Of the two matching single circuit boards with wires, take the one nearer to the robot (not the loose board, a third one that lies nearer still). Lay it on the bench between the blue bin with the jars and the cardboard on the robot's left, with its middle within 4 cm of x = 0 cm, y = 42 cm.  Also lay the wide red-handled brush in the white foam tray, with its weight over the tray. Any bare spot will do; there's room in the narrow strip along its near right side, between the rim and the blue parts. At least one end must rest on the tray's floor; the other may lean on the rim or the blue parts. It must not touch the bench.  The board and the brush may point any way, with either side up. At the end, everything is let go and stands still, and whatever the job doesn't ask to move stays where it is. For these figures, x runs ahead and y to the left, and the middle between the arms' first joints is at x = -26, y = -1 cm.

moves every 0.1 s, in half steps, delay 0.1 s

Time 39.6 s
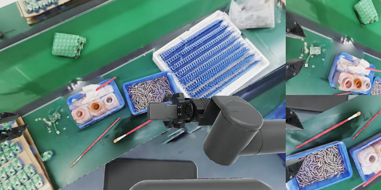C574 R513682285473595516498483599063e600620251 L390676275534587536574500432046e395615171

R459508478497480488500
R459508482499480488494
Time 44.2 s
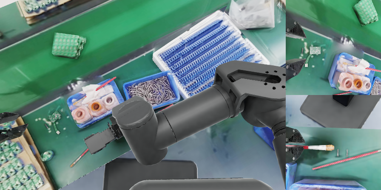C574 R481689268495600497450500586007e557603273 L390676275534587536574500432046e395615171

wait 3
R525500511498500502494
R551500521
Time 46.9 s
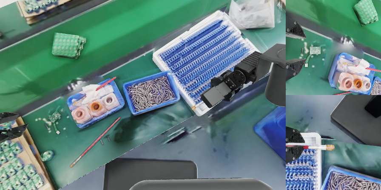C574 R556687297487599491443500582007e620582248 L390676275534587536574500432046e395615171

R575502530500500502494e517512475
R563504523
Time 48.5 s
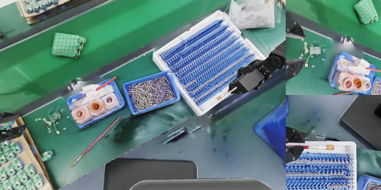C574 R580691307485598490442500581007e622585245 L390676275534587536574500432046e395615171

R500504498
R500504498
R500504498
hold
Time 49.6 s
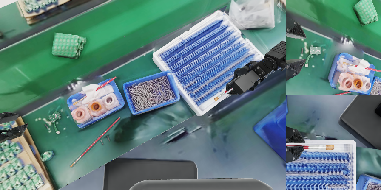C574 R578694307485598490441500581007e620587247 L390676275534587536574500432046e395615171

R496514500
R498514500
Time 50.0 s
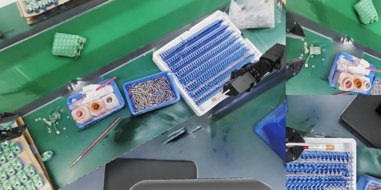C574 R577697307485598490441500581007e619588248 L390676275534587536574500432046e395615171

R500514500
R500512498
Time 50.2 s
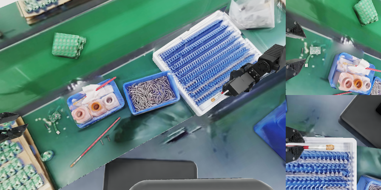C574 R577698307485598490441500581007e619588248 L390676275534587536574500432046e395615171

R500510498
R498506500
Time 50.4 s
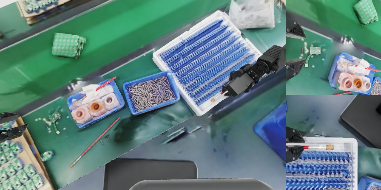C574 R577699307485598490441500581007e618589248 L390676275534587536574500432046e395615171

hold
hold
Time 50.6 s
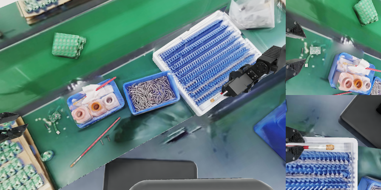C574 R577700307485598490441500581007e618589249 L390676275534587536574500432046e395615171

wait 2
R500500500500500500516
R500500500500500500516
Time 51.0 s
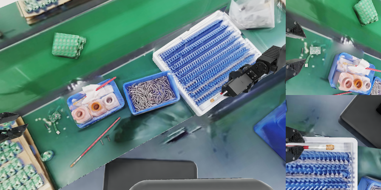C574 R576700307485598490441500581008e618589249 L390676275534587536574500432046e395615171

R500500500500500500513
R500500500500500500505
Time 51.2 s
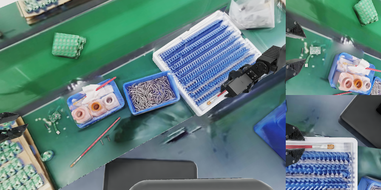C574 R576700307485598490441500581017e618589249 L390676275534587536574500432046e395615171

hold
hold
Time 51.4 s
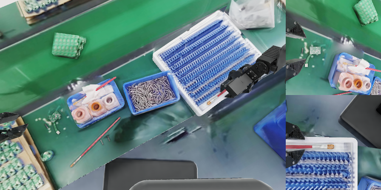C574 R576700307485598490441500581022e618589249 L390676275534587536574500432046e395615171

hold
R500478500
R500456500
R502428506
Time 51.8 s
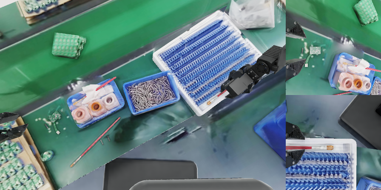C574 R577698306486598489441500581022e619588248 L390676275534587536574500432046e395615171

R502414508
R505406514
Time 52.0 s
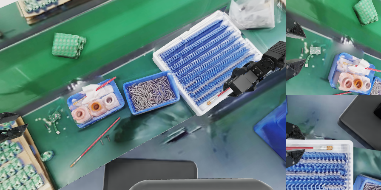C574 R577691306486598488441501581022e621585246 L390676275534587536574500432046e395615171

R511404517
R517404519e515482477
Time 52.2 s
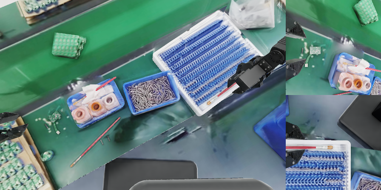C574 R578682307486598488441501581022e623582244 L390676275534587536574500432046e395615171

R519406521e513486481
R509444514
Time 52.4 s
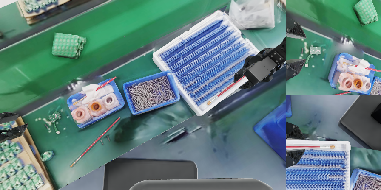C574 R580672308486598489441501581022e624580242 L390676275534587536574500432046e395615171

R504480508
hold
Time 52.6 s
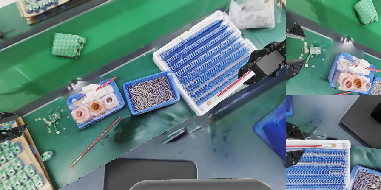C574 R580668310485598490441500581022e625580241 L390676275534587536574500432046e395615171

hold
hold
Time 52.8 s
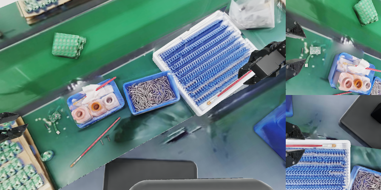C574 R580668310485598490441500581022e625580241 L390676275534587536574500432046e395615171

hold
hold
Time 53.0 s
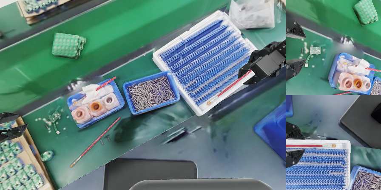C574 R580668310485598490441500581022e625580241 L390676275534587536574500432046e395615171

hold
hold
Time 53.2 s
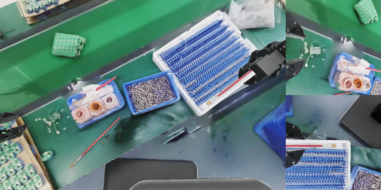C574 R581668310485598490441500581022e625580241 L390676275534587536574500432046e395615171

hold
hold
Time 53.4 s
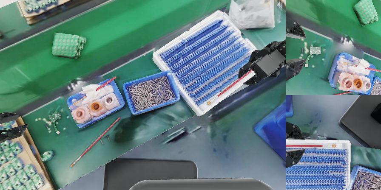C574 R581668310485598490441500581022e625580241 L390676275534587536574500432046e395615171

hold
hold
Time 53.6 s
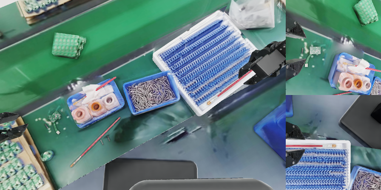C574 R581668310485598490441500581022e625580241 L390676275534587536574500432046e395615171

hold
hold
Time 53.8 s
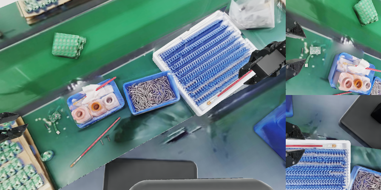C574 R581668310485598490441500581022e625580241 L390676275534587536574500432046e395615171

done
